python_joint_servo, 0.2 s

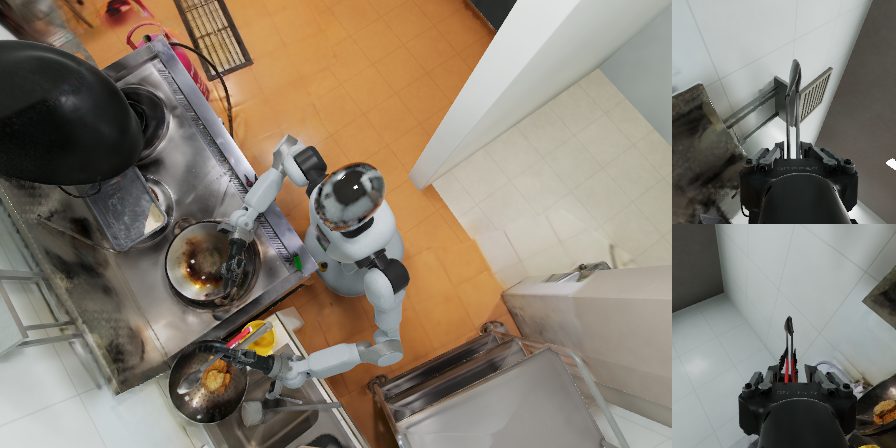R joints -73 57 13 105 75 -5 -41, 455 -65 501, 54 74 40, 76 -23 -61, 39. L joints 51 -52 -7 -84 -97 15 50, 567 102 568, 45 -72 53, -74 3 67, 24. Camera 146 160 1754, -11 -16 -98, -82 57 0
right.servo_j([-1.268, 0.991, 0.233, 1.832, 1.300, -0.090, -0.714])
right.gripper.move(0.039)
left.servo_j([0.886, -0.913, -0.116, -1.464, -1.688, 0.262, 0.877])
left.gripper.move(0.024)

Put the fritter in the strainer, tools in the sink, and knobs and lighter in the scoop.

right.servo_j([-1.466, 0.888, 0.356, 1.888, 1.271, -0.024, -0.767])
right.gripper.move(0.038)
left.servo_j([0.914, -0.825, -0.210, -1.411, -1.610, 0.288, 0.906])
left.gripper.move(0.000)
